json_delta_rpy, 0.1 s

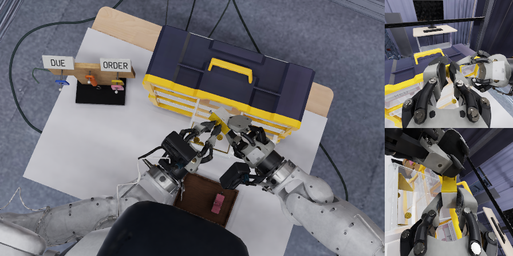R 393 -26 341, 41 91 -2, 63 -27 73, 24. L 370 1 378, 92 -39 6, -39 -92 0, 3. Camera 204 -8 1376, 14 5 -99, 36 -93 0

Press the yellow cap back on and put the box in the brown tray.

{"right": {"position": {"x": -0.9, "y": 0.8, "z": 0.5}, "rotation": {"roll": 0.1, "pitch": -0.1, "yaw": 0.2}, "grip": 0.00}, "left": {"position": {"x": -4.9, "y": 2.7, "z": 4.5}, "grip": 0.00}}
